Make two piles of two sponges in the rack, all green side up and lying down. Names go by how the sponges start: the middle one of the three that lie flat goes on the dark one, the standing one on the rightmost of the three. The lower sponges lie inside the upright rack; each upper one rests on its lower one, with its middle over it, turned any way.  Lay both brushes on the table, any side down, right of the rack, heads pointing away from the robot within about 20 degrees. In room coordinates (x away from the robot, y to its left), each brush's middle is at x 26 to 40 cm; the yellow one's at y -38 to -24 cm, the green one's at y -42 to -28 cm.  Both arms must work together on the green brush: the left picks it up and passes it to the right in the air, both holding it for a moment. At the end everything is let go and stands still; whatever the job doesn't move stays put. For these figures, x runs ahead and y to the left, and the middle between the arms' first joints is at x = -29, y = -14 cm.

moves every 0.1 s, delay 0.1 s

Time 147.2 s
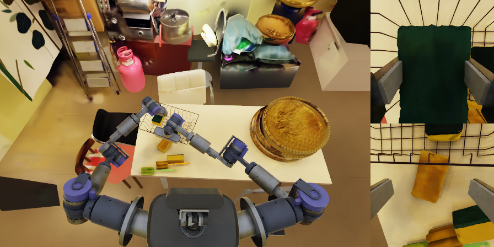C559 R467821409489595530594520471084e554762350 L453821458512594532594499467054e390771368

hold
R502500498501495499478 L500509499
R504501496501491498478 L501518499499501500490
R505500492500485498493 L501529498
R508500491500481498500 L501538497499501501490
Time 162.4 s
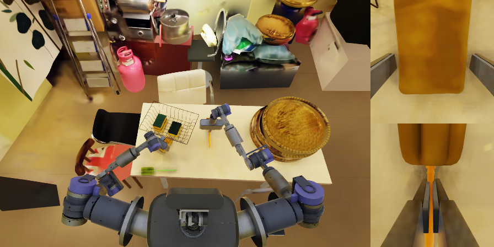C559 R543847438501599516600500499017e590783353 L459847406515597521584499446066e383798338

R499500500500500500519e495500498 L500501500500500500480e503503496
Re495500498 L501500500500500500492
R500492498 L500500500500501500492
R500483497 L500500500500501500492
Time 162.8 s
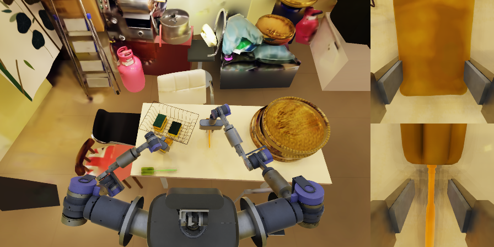C559 R543846437501599516600499499036e589784353 L459848406515597521584499446054e384799337

R498472493500501503500 L497496493
R497464490501501507500 L495492485
R492468482504503519500 L492484477
R487474477507506529500 L489477471
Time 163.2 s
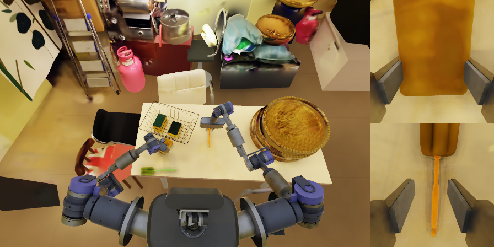C559 R539832433486597520599515498036e593789347 L458843400515597521583499445054e383799335

R487476475507507533500 L495460480500499498490
R488479473507506534500 L502446491500499496490
R489479472507506534540 L520454500496495483490
R488479472507506534540 L536467505493492470490e516513482
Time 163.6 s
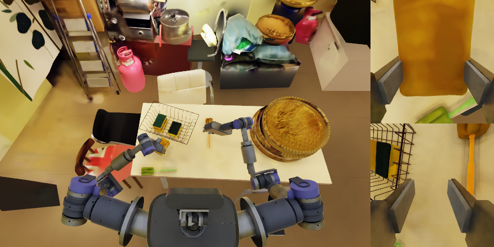C559 R533821422444576534579561494054e600804323 L459825395525595520585488449054e383800333

R489480473506507534535e492521421 L540477506493491466490e516519469
R490481473506507534514e486513420 L542482505492490466490
R489481473506507533500 L540484504492490466490
R491482476505507532500 L540483505492490466490
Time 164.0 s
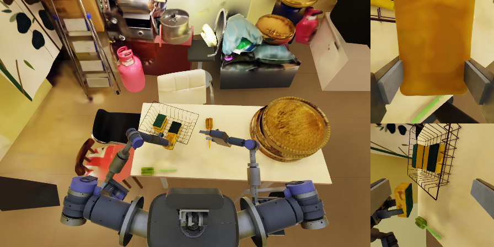C559 R526810410418534546538592500090e597810293 L477816398567572517573441466054e391807321

R492485479504505527500 L540483505492490466490
R494490483502504521500e495496463 L540483505492490466490
R496492488502504515500e503498476 L538484505492491467490
R497494491502502511500 L537484505493491468490
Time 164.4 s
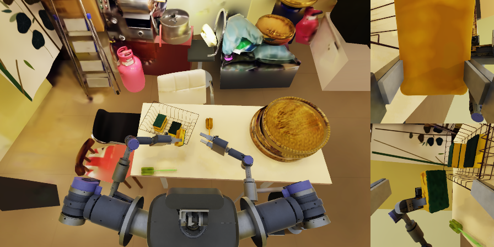C559 R522803403415502552505600505090e592810276 L494809400592533522537409483054e401811304

R500499497500501505500 L531486505494492473490
R501503500 L526488503494493477490e510501481
R502502501e516504500 L518491502496495484490e496501490
R502502501e520505501 L512495501497497489490
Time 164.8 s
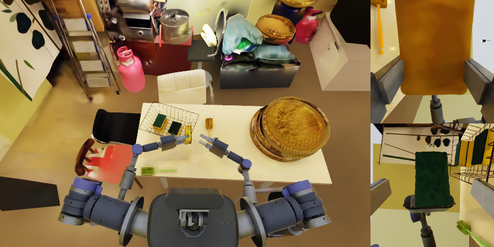C559 R522802402415497553500600505090e593809273 L505804401595503530505400494054e409812294

R501502500 L506498501498499495490
R502502501 Le495500501
Le494501501
hold
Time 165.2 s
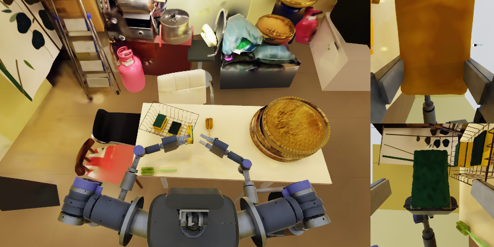C559 R522803402415498553501600505090e596810273 L506803402595499531501400496054e409812293

hold
hold
hold
hold
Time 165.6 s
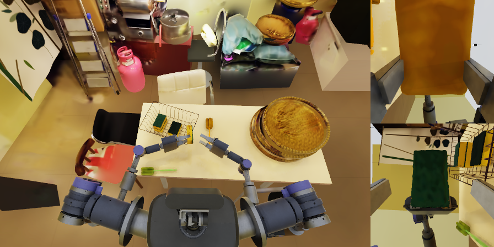C559 R522803402416498553501600505090e596810274 L506803402595499531501400496054e408812294

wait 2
R494499505
R489498510
R481496515500499501500 Le483501504
R474497519500498501500e499502527 Le478501506
R472498519e500502526
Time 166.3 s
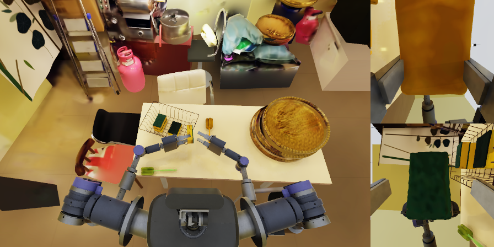C559 R514802408415497552500600505090e594810280 L506803402595500531501400495054e405812295

R472497517
R479498512
R485498509 Le479500506
R492498505500500500460e506501509 Le477500507
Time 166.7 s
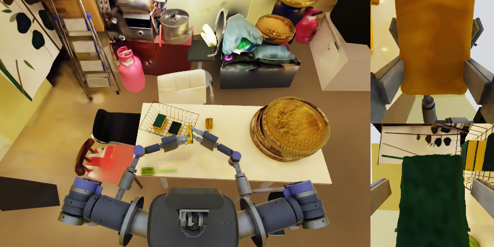C559 R506802414415497552500600505090e593811287 L507802402595499531500400495054e403813296

R498499501500500500460e512503505
R500501500500500499475
R500500500500500500490
R500500500500500500491
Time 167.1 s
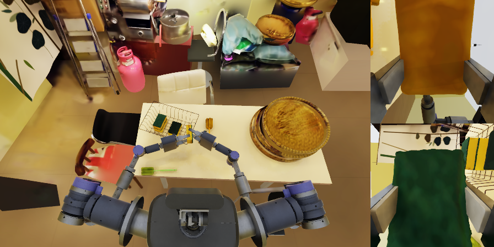C559 R505802414414498552500600505055e594811289 L506803402595499531501400495054e399813297

R500500500500500500491
L500500500500500500531
L500500499500500500531
R507500503500500499490 L492500497500500500515e486500499
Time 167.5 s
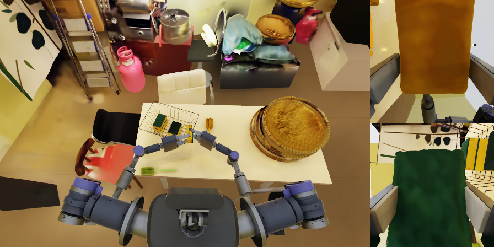C559 R505802414414498552500600505055e595811290 L506803402595499531501400495084e397812297

R514501507501499498490 L485500495e480500496
R505504511503498490490e519502522 L475502492498499501500
R493507515505497483490e519501533 L467504489496498503500
R484509518508495476490 L471510488487496509500
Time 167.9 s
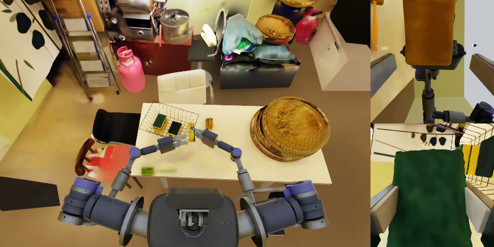C559 R507803419414508550513599508055e599811298 L497803398595501532501400499084e390812294

R478511520509493472490 L476514488479493515500
R475510523510493470490 L479513488478492518500
R474509525510493469490 L480517490476492520500
R473510524511493468490 L482516489475492519500
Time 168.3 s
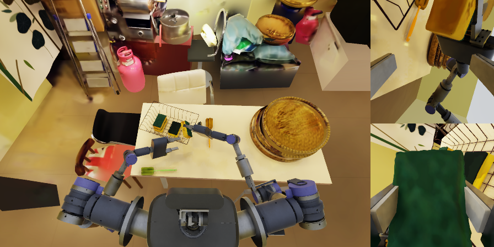C559 R496809428420540544553582523055e599805320 L486811393586538535525411537084e385812293

R474509525511493468490 L481515489476491519500e524501526
R476511525510493468490 L481515486475490518471e526499528
R473510523509493469490 L480515484474489516471
R474508522509493471490 L479516481475488516488
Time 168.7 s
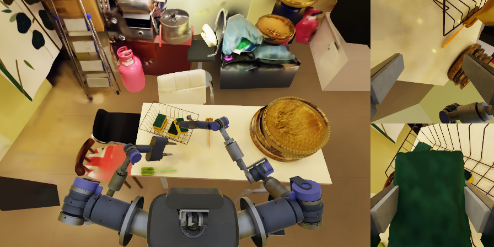C559 R486815438442569544581544538055e588791342 L478818386566571524536442573058e393811303

R476506522509493472490 L478516480476487516500
R480505518508495477490 L477517477476485515500
R483503515506496481490 L477517475477483514500
R487502510504496486490 L477517474479482513500
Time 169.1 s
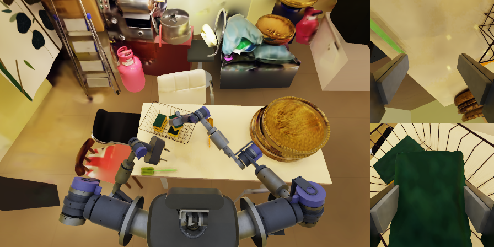C559 R478819446466581548588509548055e572775353 L468825376543590507525481595055e402810312

R491502506503497490490e476479500 L478517474480483511500
R494499503502499496490e485490497 L481515477484486509500
R498499500 L484511481487488508500e500500500
L490508486491491506500e495500502
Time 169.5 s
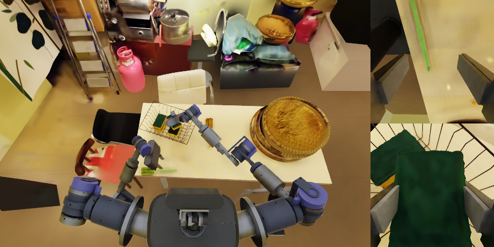C559 R475820447472582549586500550055e565768354 L460831366529595491502508600055e407809312

L493506491494494504500
L496503496497497502500
hold
hold
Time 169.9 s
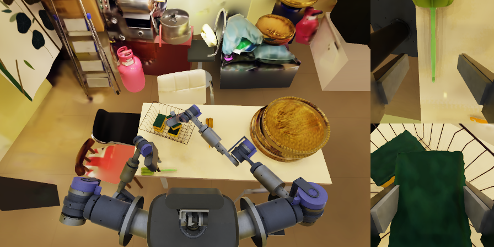C559 R475820447472582549586500550055e565768354 L458833364526596488497513599055e407809312

hold
R502507500 L498502499502500504481
R503513499 L495504498504500508481
R504522498 L492509497506500514494
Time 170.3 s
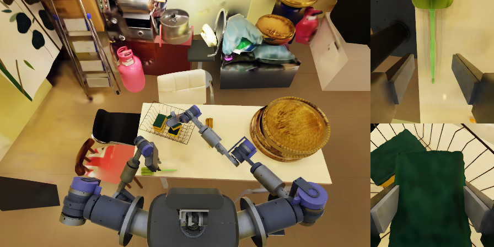C559 R475822447471582549586500550055e565769353 L457833364521597490496511599038e407809312

R504529499 L490513496508500519500
R502530499 L493523496506501513500
R501528499 L496533497504501507500
R501522499 L497528498502500504500
